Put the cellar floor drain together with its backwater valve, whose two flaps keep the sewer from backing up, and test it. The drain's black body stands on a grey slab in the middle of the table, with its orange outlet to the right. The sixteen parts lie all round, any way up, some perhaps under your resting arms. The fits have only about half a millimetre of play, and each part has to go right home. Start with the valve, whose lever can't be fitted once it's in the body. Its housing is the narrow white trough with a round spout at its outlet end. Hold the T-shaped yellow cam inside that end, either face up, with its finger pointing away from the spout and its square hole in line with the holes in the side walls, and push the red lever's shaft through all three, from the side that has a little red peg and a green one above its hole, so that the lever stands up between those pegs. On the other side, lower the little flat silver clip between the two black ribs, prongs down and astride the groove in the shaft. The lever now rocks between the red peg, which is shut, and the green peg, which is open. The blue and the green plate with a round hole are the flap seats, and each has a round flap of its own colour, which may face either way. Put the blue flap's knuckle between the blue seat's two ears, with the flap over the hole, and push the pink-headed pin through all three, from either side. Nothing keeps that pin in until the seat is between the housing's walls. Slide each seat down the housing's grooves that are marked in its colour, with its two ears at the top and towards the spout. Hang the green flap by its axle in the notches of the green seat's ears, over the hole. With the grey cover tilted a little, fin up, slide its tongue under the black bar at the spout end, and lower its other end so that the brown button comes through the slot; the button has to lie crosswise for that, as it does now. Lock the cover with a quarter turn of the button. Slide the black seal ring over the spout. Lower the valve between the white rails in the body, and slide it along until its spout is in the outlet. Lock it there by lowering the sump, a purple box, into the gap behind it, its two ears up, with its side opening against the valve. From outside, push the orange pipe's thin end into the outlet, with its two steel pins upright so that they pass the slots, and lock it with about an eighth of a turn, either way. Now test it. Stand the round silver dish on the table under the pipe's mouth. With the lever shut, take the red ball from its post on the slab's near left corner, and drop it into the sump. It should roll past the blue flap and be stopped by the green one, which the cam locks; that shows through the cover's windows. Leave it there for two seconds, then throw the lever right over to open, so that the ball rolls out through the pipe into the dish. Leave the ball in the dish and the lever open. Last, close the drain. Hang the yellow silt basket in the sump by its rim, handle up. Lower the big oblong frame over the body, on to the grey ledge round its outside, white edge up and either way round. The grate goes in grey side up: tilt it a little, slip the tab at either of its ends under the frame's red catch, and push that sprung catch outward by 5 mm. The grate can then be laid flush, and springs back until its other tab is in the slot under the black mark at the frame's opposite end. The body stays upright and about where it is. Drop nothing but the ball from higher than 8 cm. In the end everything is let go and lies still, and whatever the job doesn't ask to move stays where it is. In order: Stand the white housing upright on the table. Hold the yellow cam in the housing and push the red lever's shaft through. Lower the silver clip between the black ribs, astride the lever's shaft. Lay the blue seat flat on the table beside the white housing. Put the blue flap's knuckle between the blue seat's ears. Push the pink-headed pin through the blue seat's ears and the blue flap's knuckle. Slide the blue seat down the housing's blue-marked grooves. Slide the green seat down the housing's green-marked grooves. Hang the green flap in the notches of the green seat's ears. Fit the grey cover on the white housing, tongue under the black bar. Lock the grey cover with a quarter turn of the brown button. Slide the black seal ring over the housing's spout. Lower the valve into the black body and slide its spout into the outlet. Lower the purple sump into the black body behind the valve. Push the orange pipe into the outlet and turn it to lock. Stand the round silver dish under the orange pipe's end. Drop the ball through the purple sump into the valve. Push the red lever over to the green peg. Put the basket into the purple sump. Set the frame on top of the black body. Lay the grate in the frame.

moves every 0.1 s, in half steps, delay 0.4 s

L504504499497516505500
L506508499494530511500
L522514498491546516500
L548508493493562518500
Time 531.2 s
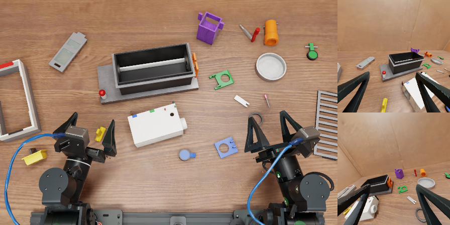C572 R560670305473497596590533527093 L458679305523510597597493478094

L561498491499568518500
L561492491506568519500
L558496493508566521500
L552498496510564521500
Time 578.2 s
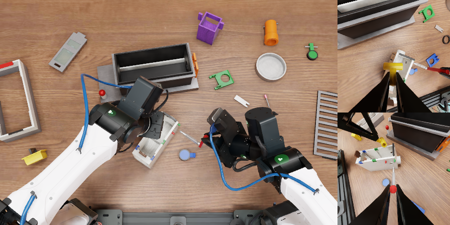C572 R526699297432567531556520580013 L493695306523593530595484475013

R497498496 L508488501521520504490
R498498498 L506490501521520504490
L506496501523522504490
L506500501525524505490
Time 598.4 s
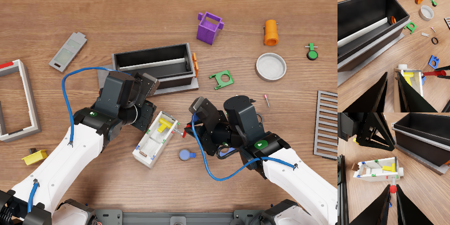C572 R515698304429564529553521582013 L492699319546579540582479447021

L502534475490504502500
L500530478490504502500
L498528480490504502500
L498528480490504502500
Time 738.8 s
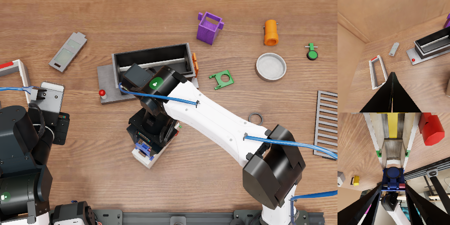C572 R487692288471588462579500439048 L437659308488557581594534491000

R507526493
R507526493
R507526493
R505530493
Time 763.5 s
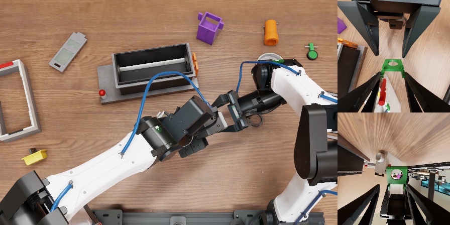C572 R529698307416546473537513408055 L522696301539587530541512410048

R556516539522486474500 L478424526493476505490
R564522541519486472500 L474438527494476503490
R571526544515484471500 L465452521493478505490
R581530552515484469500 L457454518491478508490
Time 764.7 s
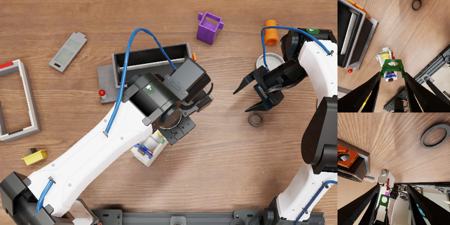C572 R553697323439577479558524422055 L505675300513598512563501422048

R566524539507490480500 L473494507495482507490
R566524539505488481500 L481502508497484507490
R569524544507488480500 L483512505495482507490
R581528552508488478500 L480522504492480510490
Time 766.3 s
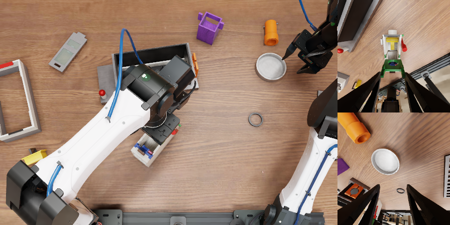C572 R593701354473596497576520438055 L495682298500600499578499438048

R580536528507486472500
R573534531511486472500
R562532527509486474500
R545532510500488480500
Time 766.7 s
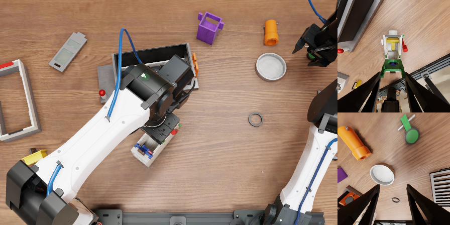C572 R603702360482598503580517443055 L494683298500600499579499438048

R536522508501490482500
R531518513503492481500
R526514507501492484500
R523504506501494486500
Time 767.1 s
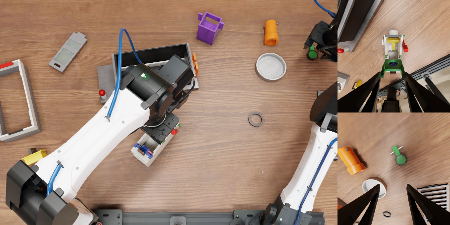C572 R613705366494599512585511449055 L494683299500600499579500438048

R522498508504494487500
R520496511506494487500
R520494509506496487500
R517488505504496487500
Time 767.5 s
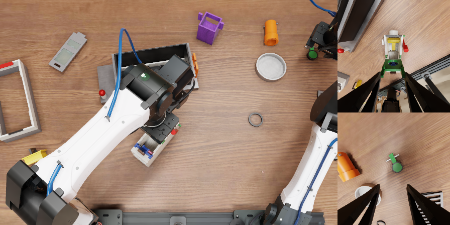C572 R616707368501599515588506453055 L494683299500600499579500438048

R513484502502498489500
R510484500502498491500
R508486501501498494500
R506486499
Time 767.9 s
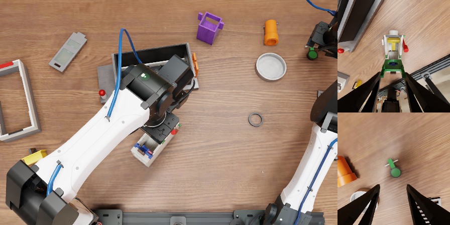C572 R618709371505598518589504455055 L494683299500600499579500438048

R506486501
R507486503
R505486503
R503488504
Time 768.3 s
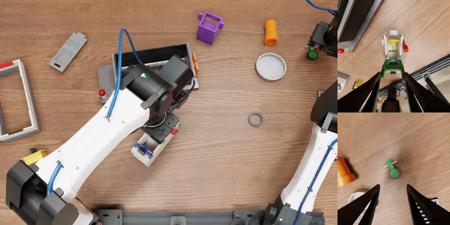C572 R619708371506598518590502456055 L494683299500600499579500438048

R500492502
R500492502
R500496502
R500496502
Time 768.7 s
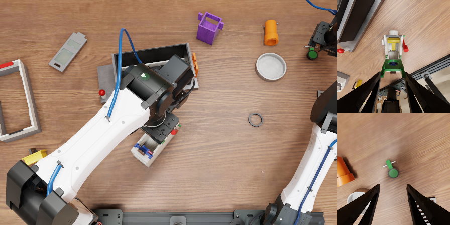C572 R620708370508598518590501456055 L494683299500600499579500438048

hold
hold
hold
L500506500
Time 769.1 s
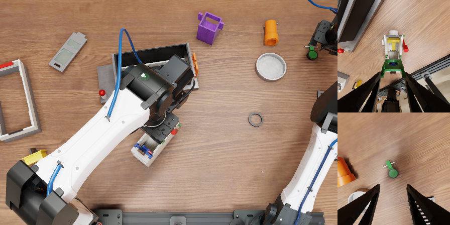C572 R620706371508598519590501456055 L494683299500600499579500438048

L502512500
L500512498
L499514496
L502516498
L500514498
L499508496
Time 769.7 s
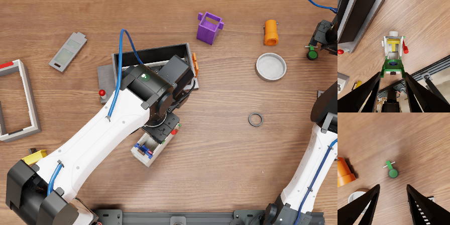C572 R620706371508598519590501456055 L495683299500600500579500438048

L499504496
L500504498
L502504498
L500504498
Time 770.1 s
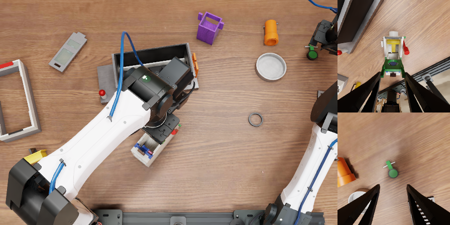C572 R620706371508598519590501456055 L495686299500600500579500438048

L500504498
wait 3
L502504498
L500506498498500502490
L500504498
hold
hold
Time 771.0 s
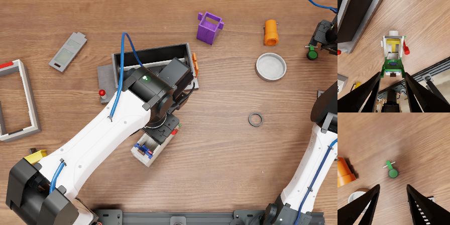C572 R620706371508598519590501456055 L495686299500600499579500439048

hold
hold
L500506498
L500510498
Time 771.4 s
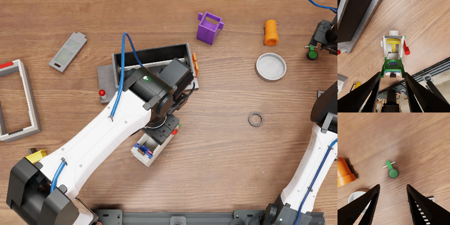C572 R620706371508598519590501456055 L495687299500600499579500439048

L500510498
L500506500
hold
hold
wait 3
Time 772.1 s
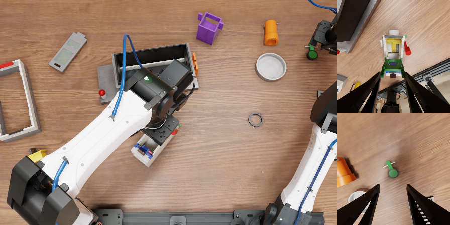C572 R620706371508598519590501456055 L494688299499600499579500439048

hold
L500504500
L502510502
L502508502
L500506502
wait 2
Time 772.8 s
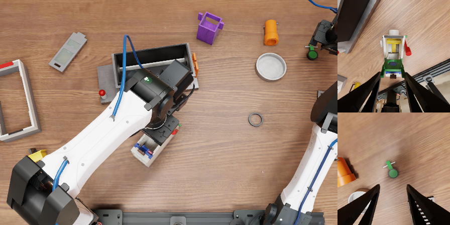C572 R620706371508598519590501456055 L494689299499600499579500439048

L500506500
L500512500
L500514500
L500514500
L500514500
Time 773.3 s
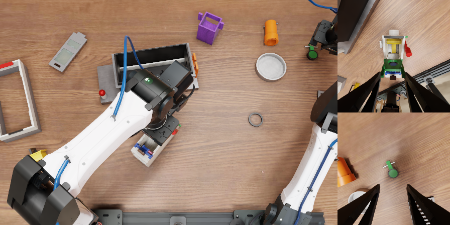C572 R620706371508598519590501456055 L494689299499600499579500439048

L498514500
L498514500
L500516500
L500514500
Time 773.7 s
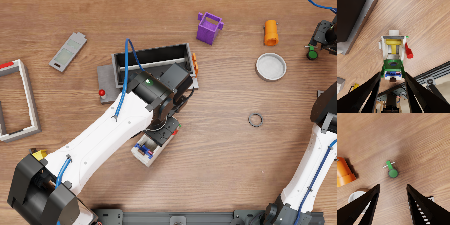C572 R620706371508598519590501456055 L494692299499600499579500439048

L500514500
L500514500
L500514500
L498514500
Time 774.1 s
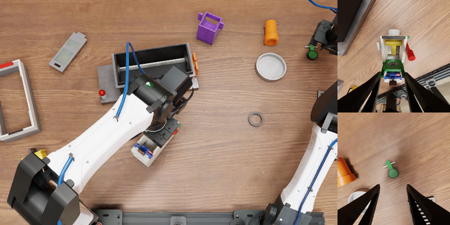C572 R620706371508598519590501456055 L494694299499600499579500439048

L498516500
L500514500
L500516500
L500516500
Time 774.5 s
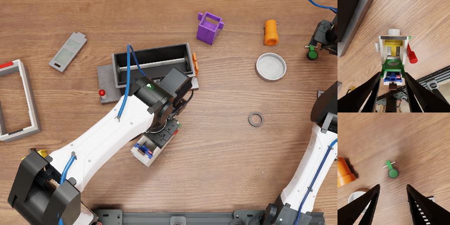C572 R620706371508598519590501456055 L494697299499600499579500439048

L500516500
L500516500
L500518500
L500518500
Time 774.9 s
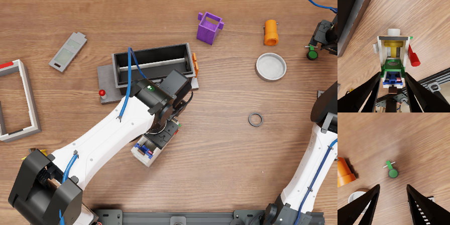C572 R620706371508598519590501456055 L494699299499600499579500439048

L500512500
L500508500
L500504500
L500504500
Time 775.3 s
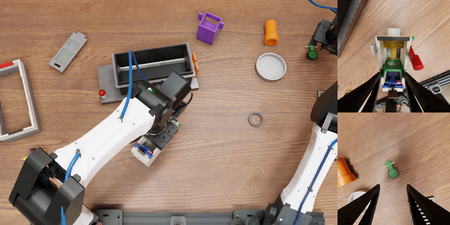C572 R620706371508598519590501456055 L494701299499600499579500439048

L500504500
L500504500
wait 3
L500502500500500500533
L500502500500500500533
L500502500500500500526
L500496502
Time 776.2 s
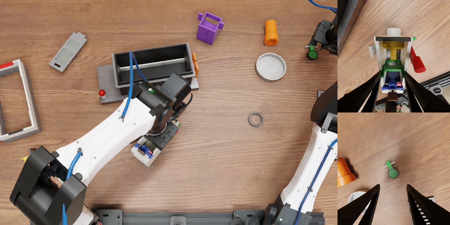C572 R620706371508598519590501456055 L494702299499600499579500439048

L500494502
L500494502
L500494502
L500494502
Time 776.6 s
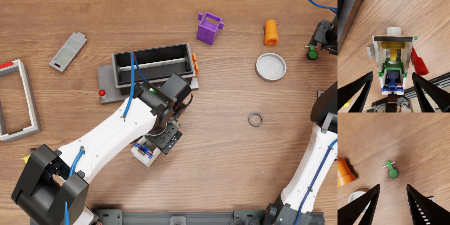C572 R620706371508598519590501456055 L494703299499600498579500439080

L500494502
L500494502
L500494502
L500494502
L500494502
L500494502
L500494502
L500494502
L500496502
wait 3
R500518502502502500511
R501536506502502500511
R500554502498502500506
R498548500
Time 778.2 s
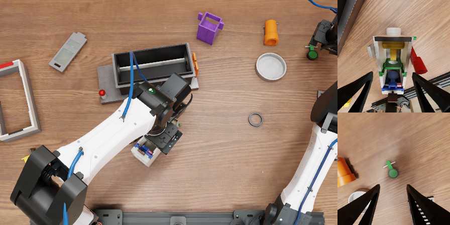C572 R620706371508598519590501456055 L494703299499600499579500439080

R498538498
R497544494
R497548496
R495548493494502503500
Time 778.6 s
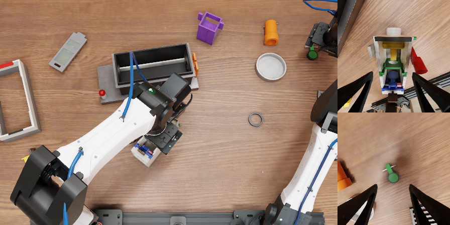C572 R621711373509597521590501456066 L494703299499600499579500439080

R497552492492502503500
R496552491492502503500
R497550492492502503500
R497550492492502503500
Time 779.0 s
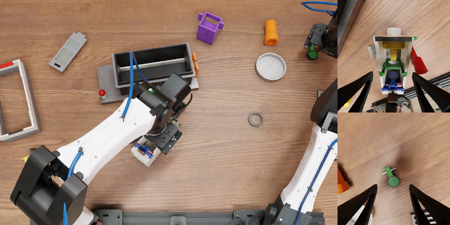C572 R621713374510597523590501456066 L494703299499600499579500439080

R497552492492502503500
R497552494494502503500
R497544492494502503500
R496538489492502503500
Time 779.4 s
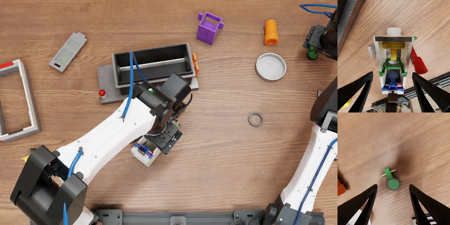C572 R621716374510597522590501456066 L494703299499600499579500439080

R496536489492502503500
R496536489492502503500
R496534489492502503500
R496532489492502503500
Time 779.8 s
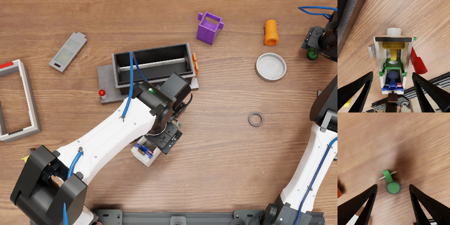C572 R622718375510597523590501456066 L494703299499600499579500439080

R496528491494502501500
R499518492
R499508496
hold
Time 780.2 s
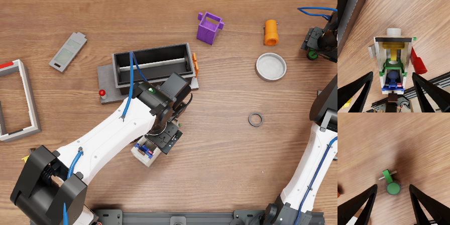C572 R621720375509597522590501456066 L494702299499600499579500439080

R500502500500500500460
R500502500500500500460
R498502500500500500460
R498502500500500500467
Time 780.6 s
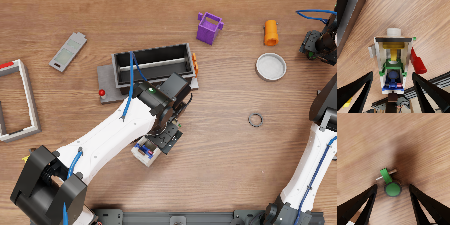C572 R621723374509598519590501456066 L494702299499600499579500439080

R498502500500500500467
R498502500500500500467
hold
hold
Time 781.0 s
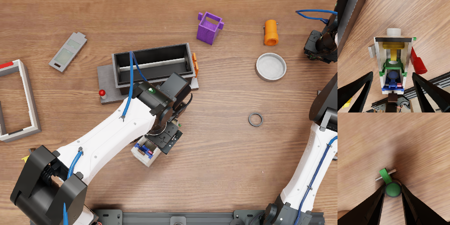C572 R621723373509598519589500455033 L494702299499600499579500439080

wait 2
R506474509506500499490 L507488503504500497500
R511446518511500496490 L511474506505502495500
R514444520511500496490 L511476506505502495500
R515442491517498493490 L509470504506502497500
R517446458521496490490 L506466499
R514442422518494489490 L506458501504502497500
R513436441515494491490 L509468502
R493436452518490489490 L502474500502498498500
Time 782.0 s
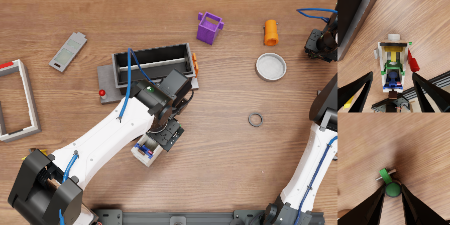C572 R622722374510597521589501455033 L496699301502600502579500439080

R474440456526488485490 L495478497496496501500
R457440441527486483490 L491474498494494501500
R469438463522488486490 L496482503
R458440469522488486490 L509494506491490494500
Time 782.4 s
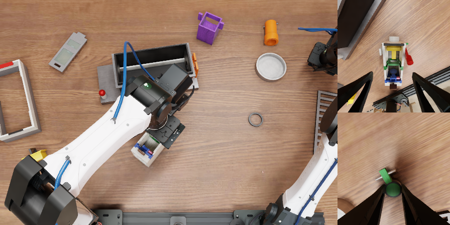C572 R623721364513595528589501455033 L496693301503600504579500439080

R444446474525486483490 L520504507484484489500
R429450458525484483490 L528510509477480484500
R451450475521488484490 L525520502477484488500
R455450476521490484490 L536522506475484486500
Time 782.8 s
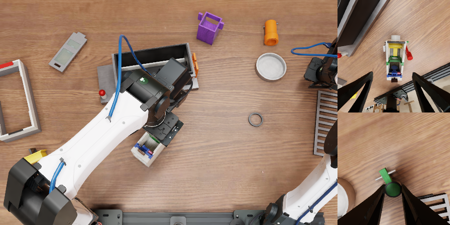C572 R619719354517591538591500458033 L495688302503600504580500440080

R450454473525490481490 L548518516475480484500
R436456459527488481490 L558518526472478481500
R455458474522492486490 L543520512475482486500
R457460475522494486490 L547520514475482486500
